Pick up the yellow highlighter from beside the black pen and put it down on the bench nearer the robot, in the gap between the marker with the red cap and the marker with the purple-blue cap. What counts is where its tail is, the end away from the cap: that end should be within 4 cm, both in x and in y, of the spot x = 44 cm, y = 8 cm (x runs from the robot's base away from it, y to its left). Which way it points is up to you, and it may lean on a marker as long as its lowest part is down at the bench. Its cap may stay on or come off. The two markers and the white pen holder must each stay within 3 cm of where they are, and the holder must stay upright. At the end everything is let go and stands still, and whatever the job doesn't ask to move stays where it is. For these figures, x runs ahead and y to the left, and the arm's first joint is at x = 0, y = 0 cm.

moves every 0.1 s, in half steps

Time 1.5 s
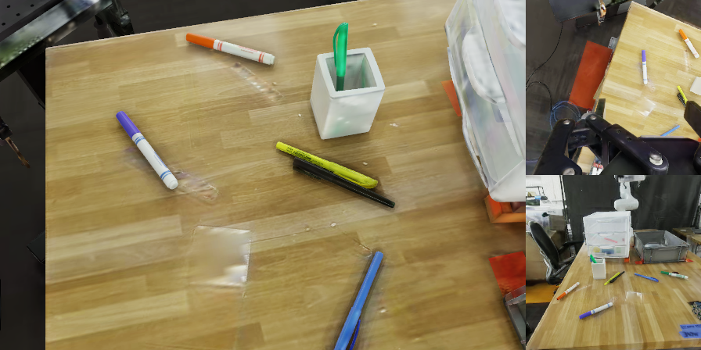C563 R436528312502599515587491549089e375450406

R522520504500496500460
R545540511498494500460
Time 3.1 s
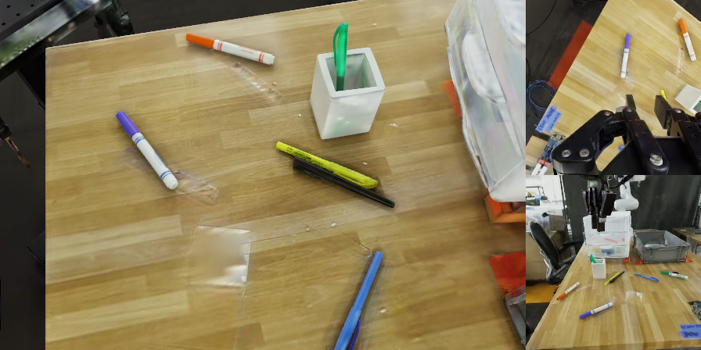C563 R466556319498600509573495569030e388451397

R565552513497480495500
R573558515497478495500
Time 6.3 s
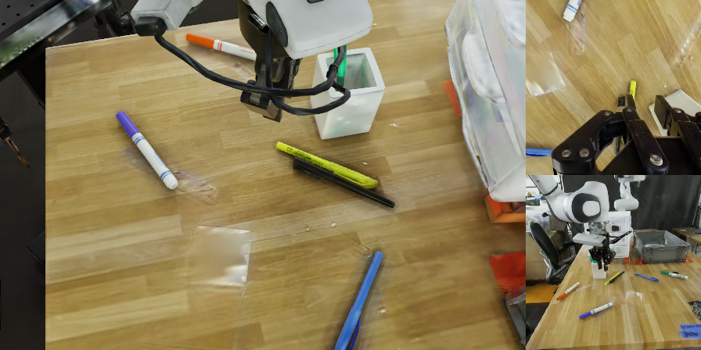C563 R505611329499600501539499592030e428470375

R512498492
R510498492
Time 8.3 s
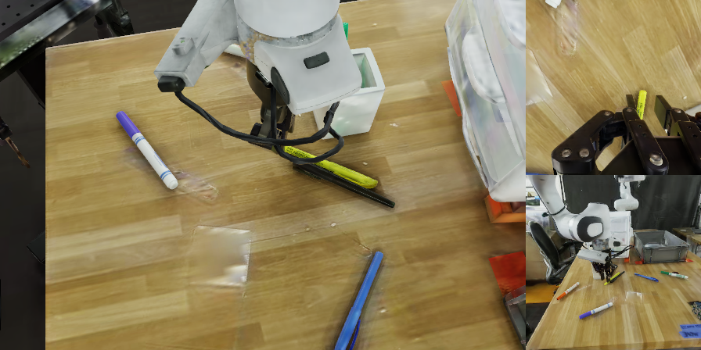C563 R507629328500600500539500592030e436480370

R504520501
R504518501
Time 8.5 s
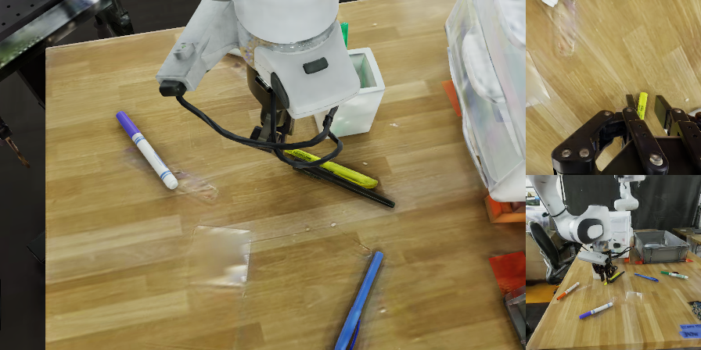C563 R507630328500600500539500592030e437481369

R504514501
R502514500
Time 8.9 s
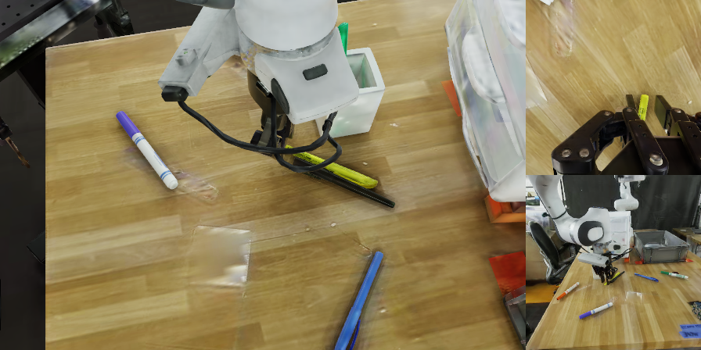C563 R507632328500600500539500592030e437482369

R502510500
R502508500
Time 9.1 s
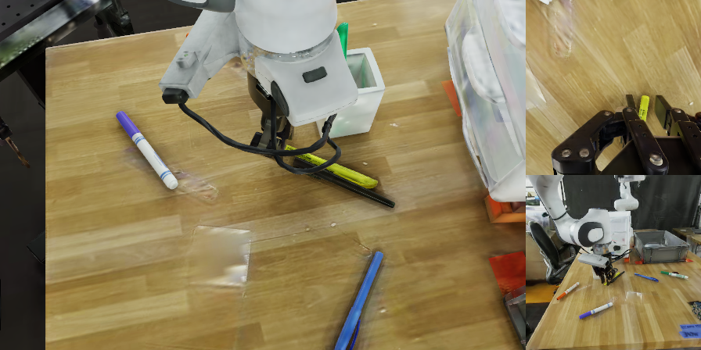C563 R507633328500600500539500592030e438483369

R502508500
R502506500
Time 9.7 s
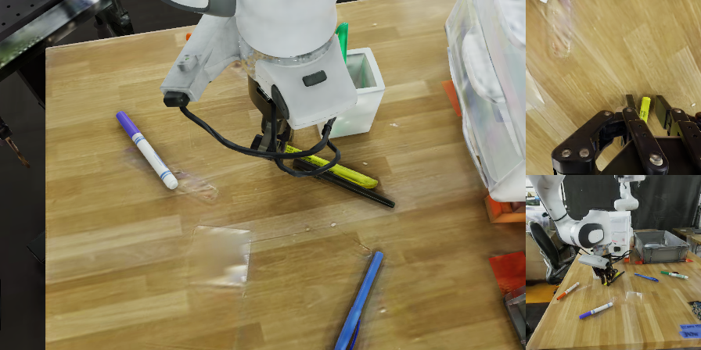C563 R507634328500600500539500592030e438484368

hold
hold
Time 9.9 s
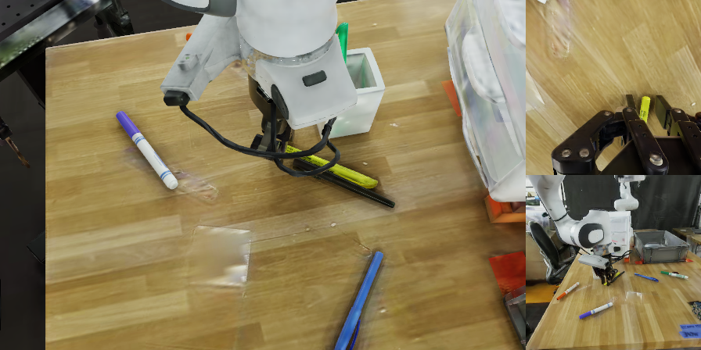C563 R507634328500600500540500592030e438484368

hold
hold
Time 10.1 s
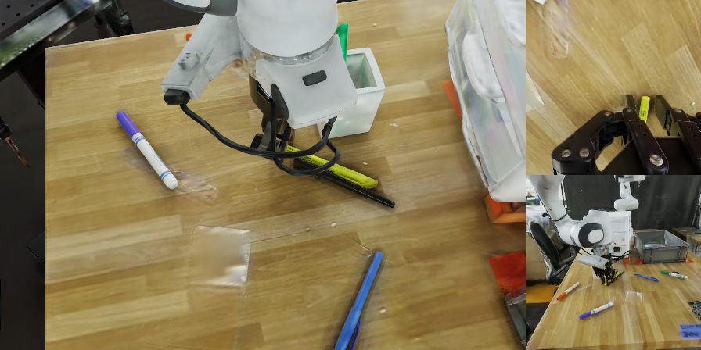C563 R507634328500600500540500592030e438484368

hold
hold
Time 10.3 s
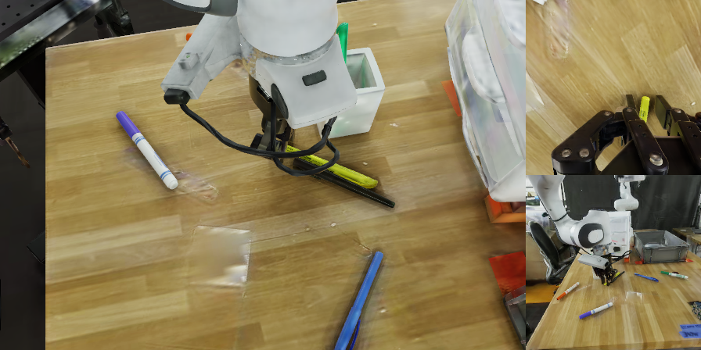C563 R507634328500600500541500591030e438484368

R500500500500500500470
R500500500500500500470
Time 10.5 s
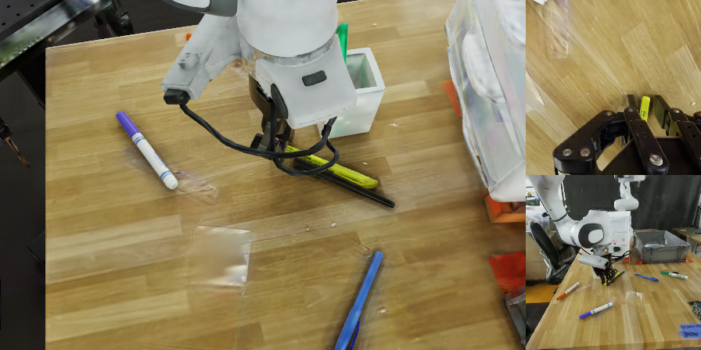C563 R507634328500600500541500591022e438484368

R500500500500500500473
R500500500500500500484
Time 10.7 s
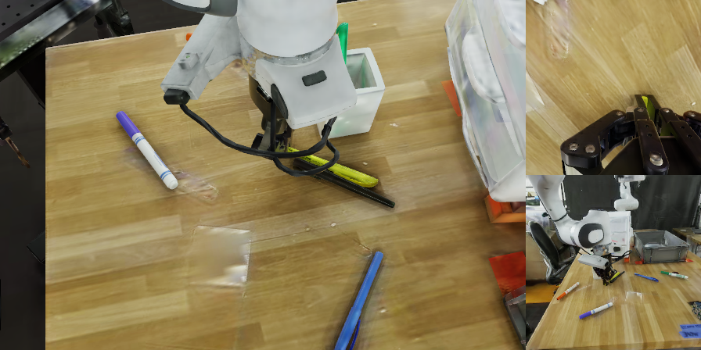C563 R507634328500600500541500591010e438484368

R500500500500500500490
R500500500500500500490
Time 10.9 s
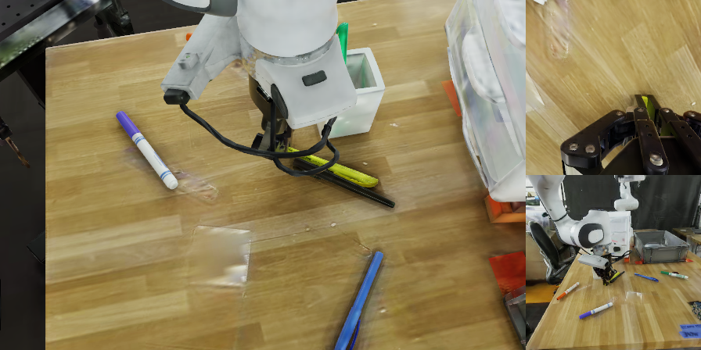C563 R507634328500600500541500591010e438484368

R500500500500500500490
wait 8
R500476500
R500454500
R479426512
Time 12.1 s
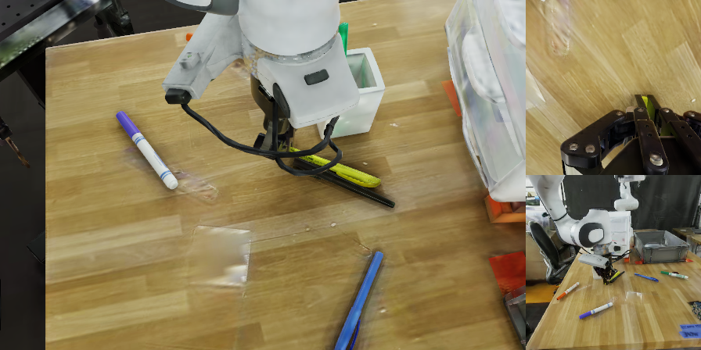C563 R508633327501600499541500591010e438483369

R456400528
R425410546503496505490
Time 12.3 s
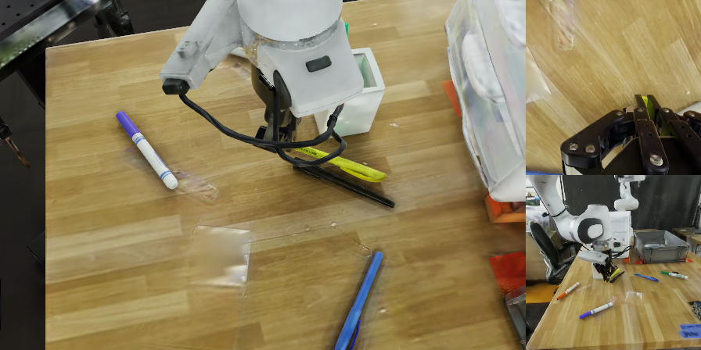C563 R508628327502600499541501591010e436480370

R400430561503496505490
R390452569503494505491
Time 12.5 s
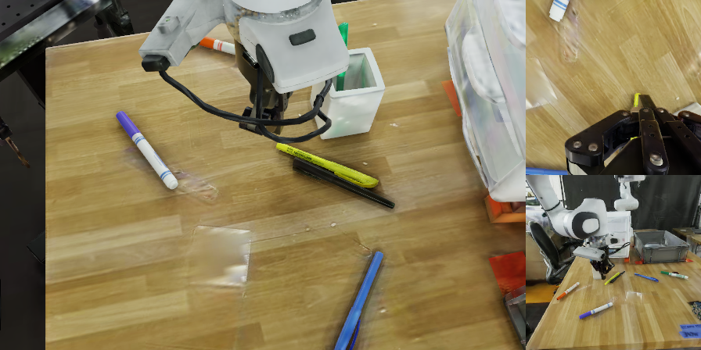C563 R503623330501600499540501592000e432475373

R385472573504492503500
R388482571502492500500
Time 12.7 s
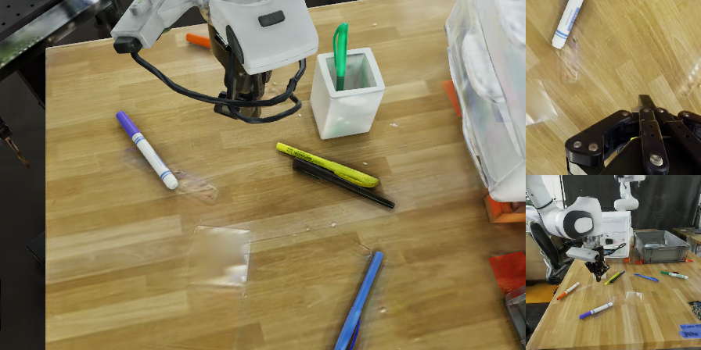C563 R496623334500600499540501592000e429471374

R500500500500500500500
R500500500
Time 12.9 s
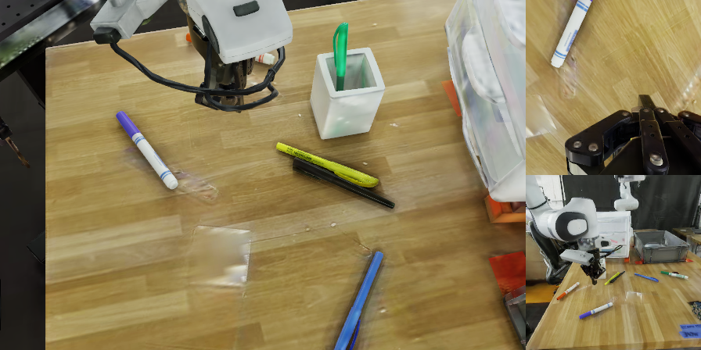C563 R493623336500600499539501592000e428470375

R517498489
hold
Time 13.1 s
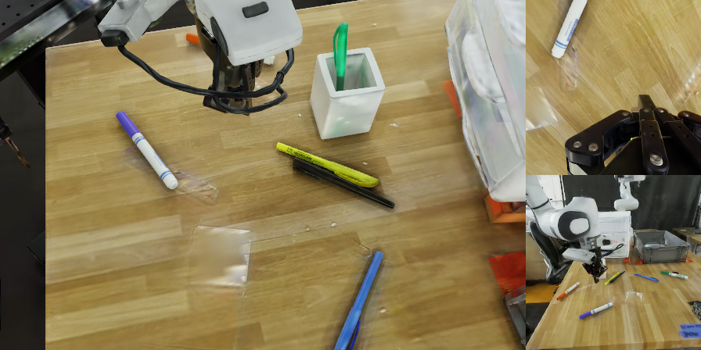C563 R495623335501600499540501592000e428470375

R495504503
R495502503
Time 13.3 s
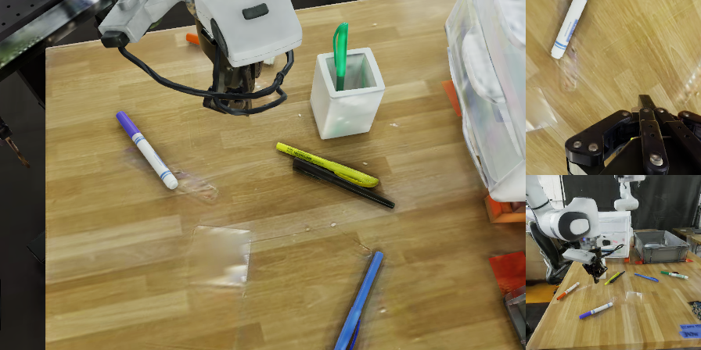C563 R494623335500600499540501592000e428471375

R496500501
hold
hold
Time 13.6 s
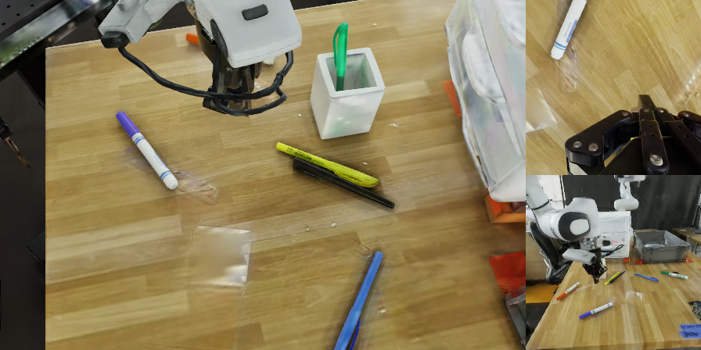C563 R494623335500600499540501592000e429471375

R517500489502498502526
R533504478502498502526
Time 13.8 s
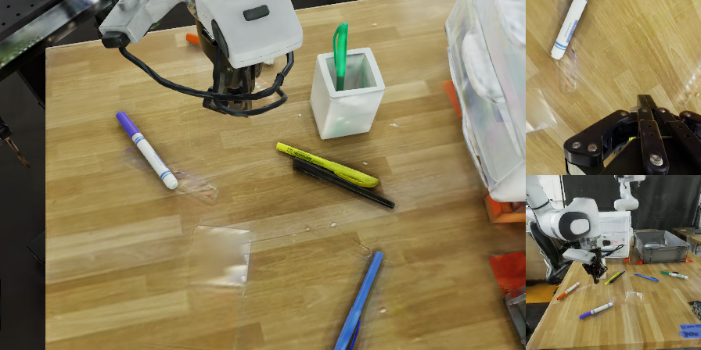C563 R495623335500600499540501592008e429471375

R544506472502498502523
R537508477502498500513
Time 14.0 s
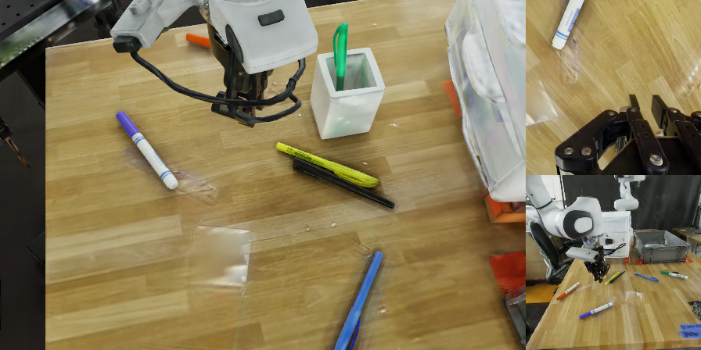C563 R498623333499600499540501592025e430472374

R533512478
R528512481
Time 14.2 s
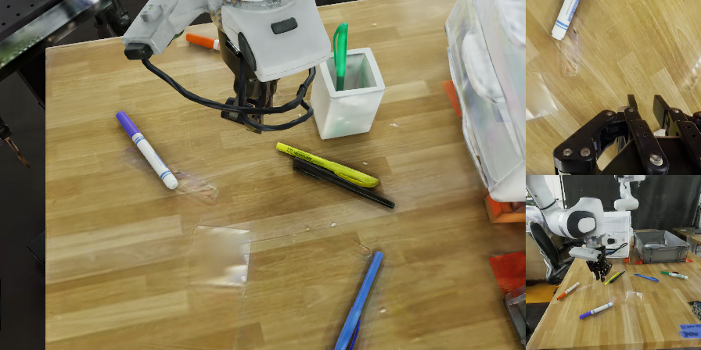C563 R500623332499600499540501592027e431474373

R526510483
R526508485
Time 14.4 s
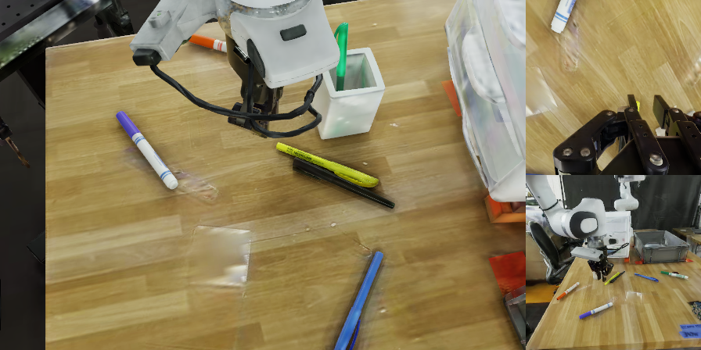C563 R502624331499600499540501592027e432475372

R524506484
R521506486
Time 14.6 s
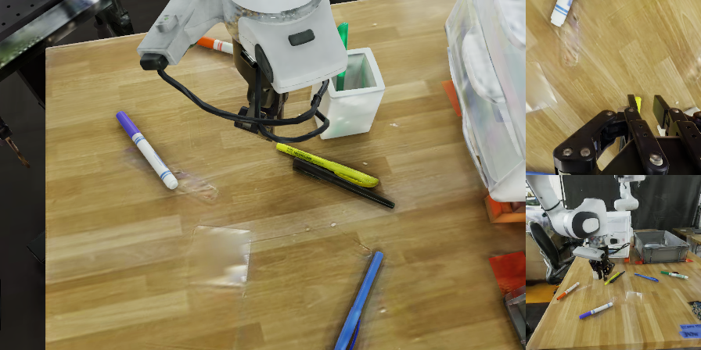C563 R503624330499600499540501592027e433476372

R519504488
R519504488
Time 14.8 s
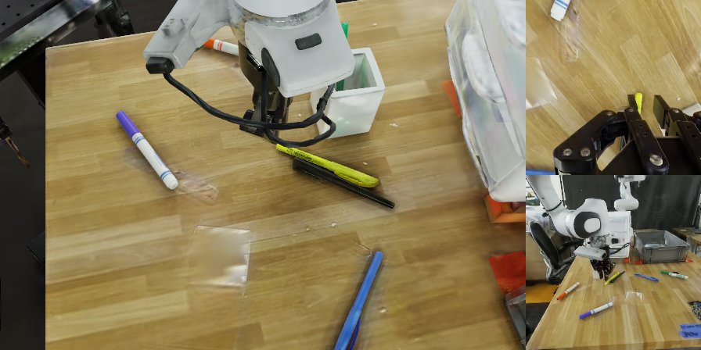C563 R505624329499600499540501592027e434477372

R514504491
R509504494
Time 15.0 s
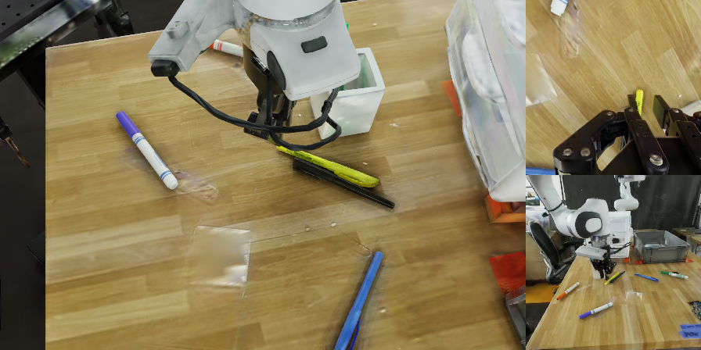C563 R506624328499600499540501592027e434477371

R505504497
hold
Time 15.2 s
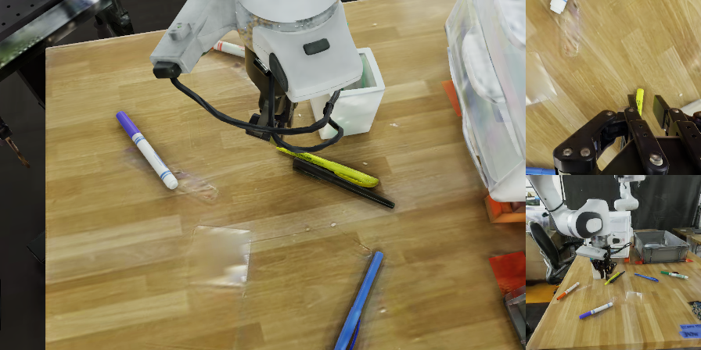C563 R506625328499600499540501592027e434478371

hold
hold
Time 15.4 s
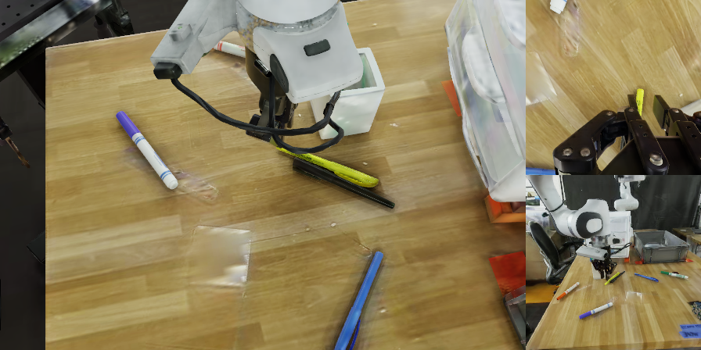C563 R506625328499600500540501592027e434478371

hold
hold
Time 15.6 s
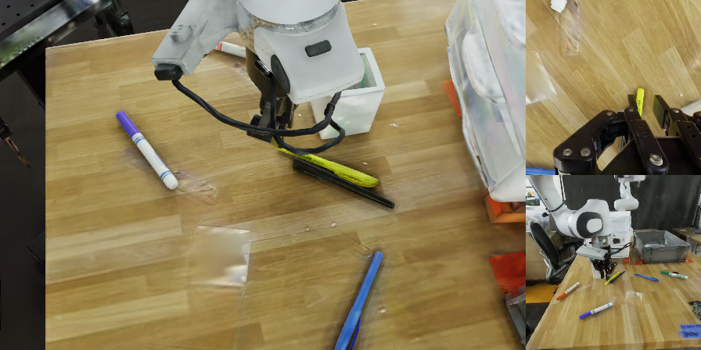C563 R506625328499600500539501592027e434478371

hold
hold
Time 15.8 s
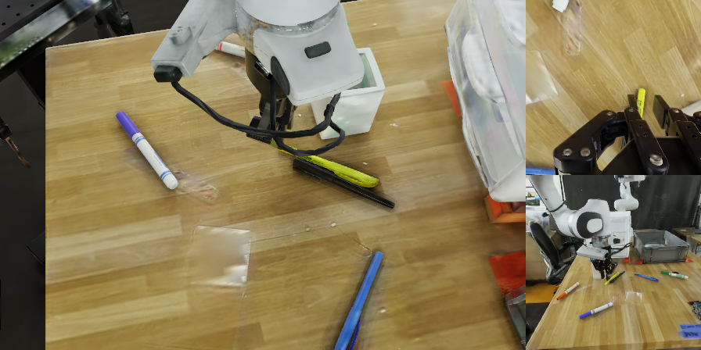C563 R506625327499600500539501592027e434478371

hold
R501500504
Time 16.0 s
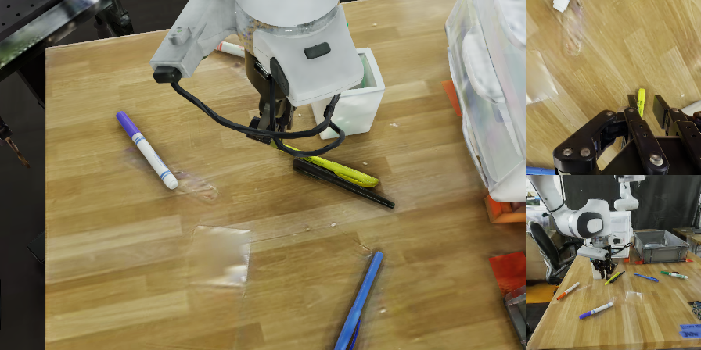C563 R506625327499600500539501592027e434478371

R501500504
hold
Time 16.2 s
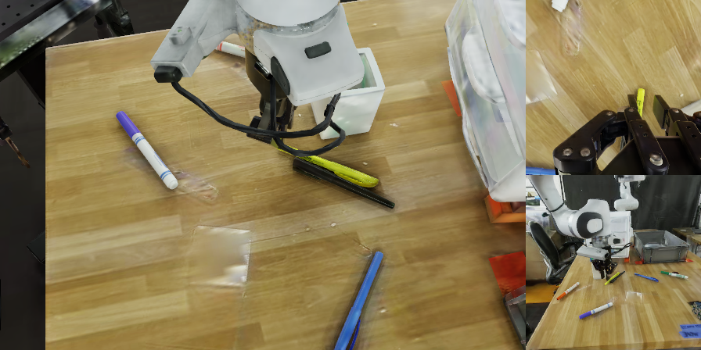C563 R506625328499600500539500592027e434478371

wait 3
R502506500502498500500
R502512500
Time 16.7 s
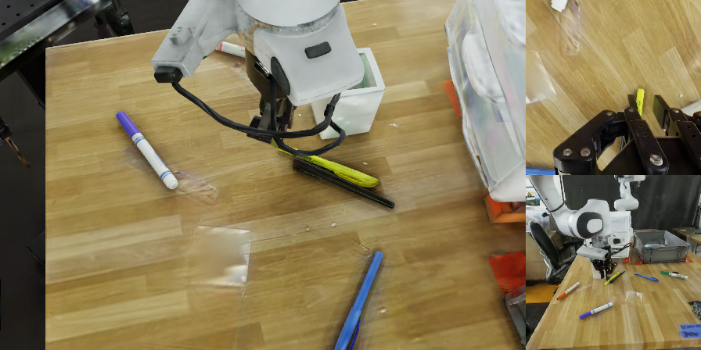C563 R506625328499600500538500592027e434478370

R504512499
R504516499
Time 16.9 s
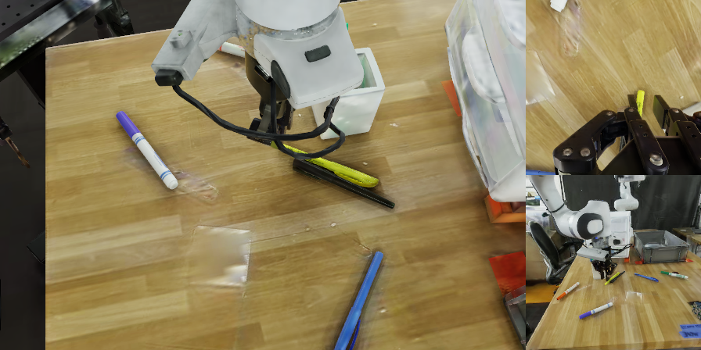C563 R506626328499600501538500592027e435479370

R507518497
R509518498
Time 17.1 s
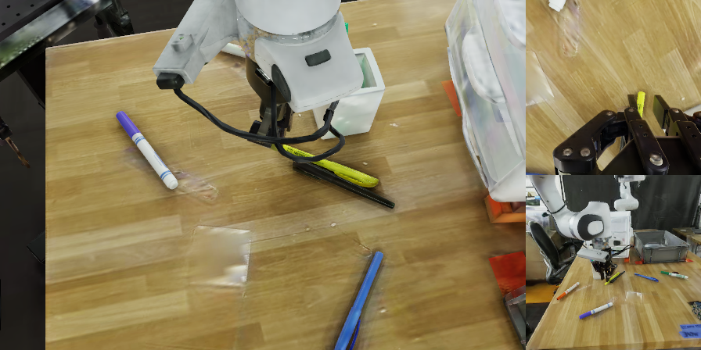C563 R506627328498600501538500593027e435479370

R509520498
R507520497
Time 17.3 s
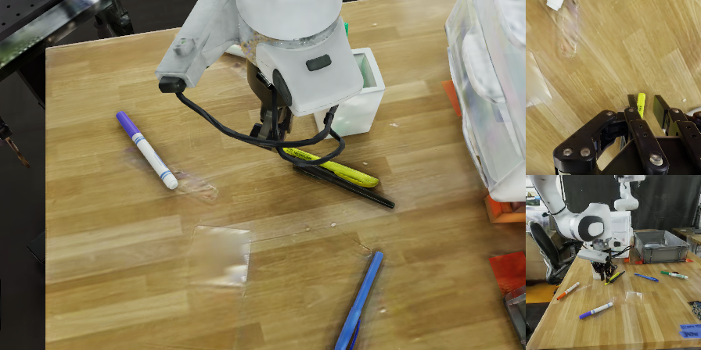C563 R506629328498600501538500593027e436480369

R507518497
R507520495
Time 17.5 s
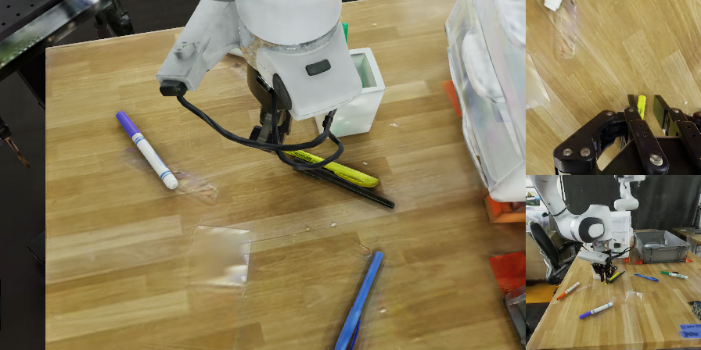C563 R506630328498600502538499593027e436481369

R509520496
R509520496
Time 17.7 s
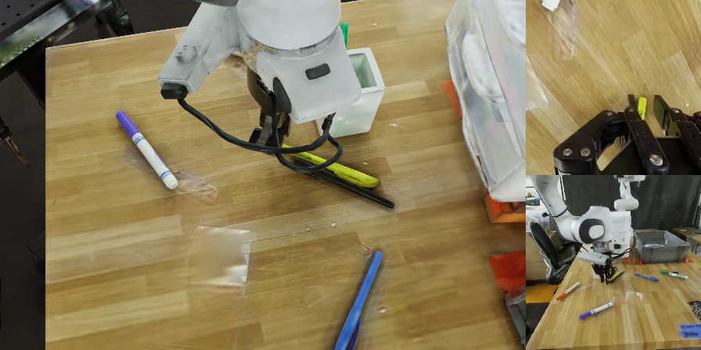C563 R506631328497600502538499593027e437482368

R509518494
R509516494
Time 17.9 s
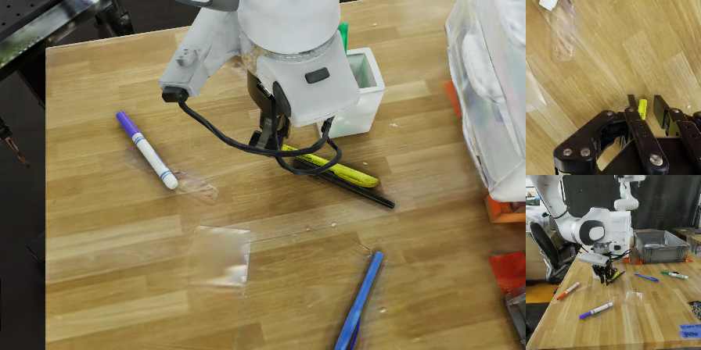C563 R506632328497600502538499593027e437483368

R509512494
R509510494
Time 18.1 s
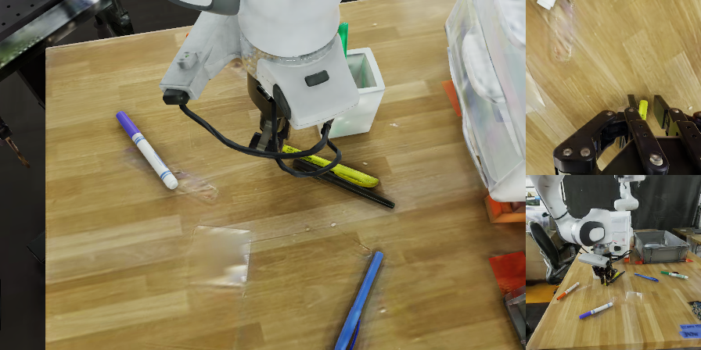C563 R506633328497600502538499592027e438483368

R509508494
R509508494
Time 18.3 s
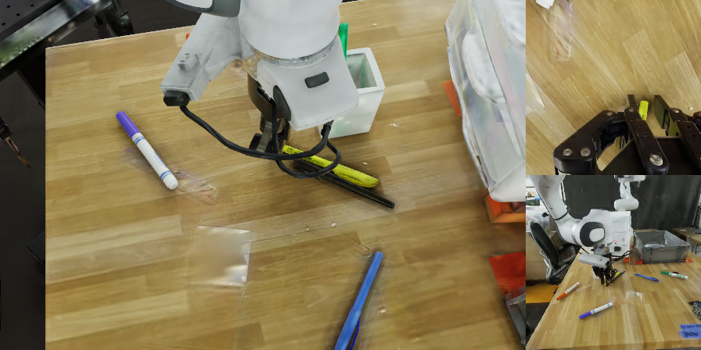C563 R506634328497600502538499592027e438484368

R509508494
R509508494
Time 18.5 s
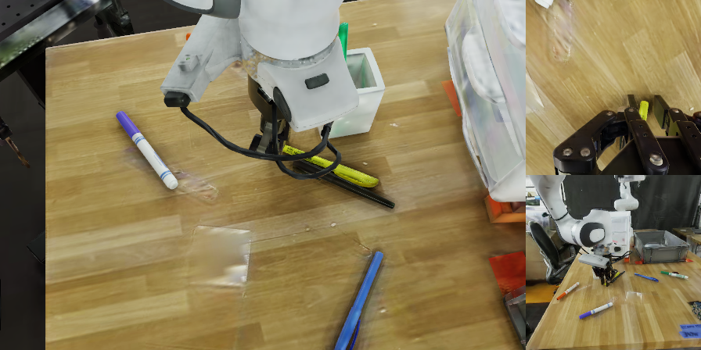C563 R506634328497600502538499592027e438484368

R509508496
R509508496
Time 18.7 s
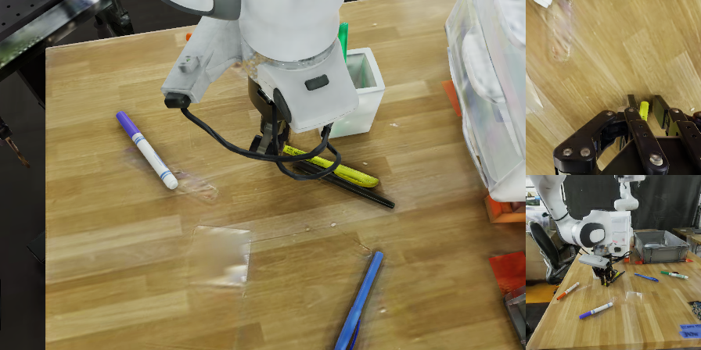C563 R506634328497600502538499592027e438484368

R509506496
R500500500500500500500
hold
hold
hold
hold
R500498500
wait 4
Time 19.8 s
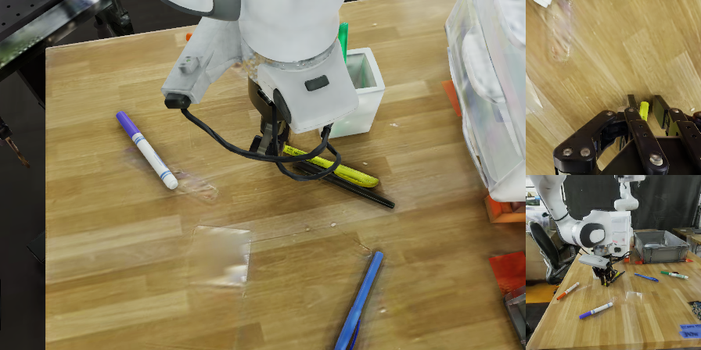C563 R506634328497600502538499592027e438484368

R500498500500500500474
R500498500500500500474
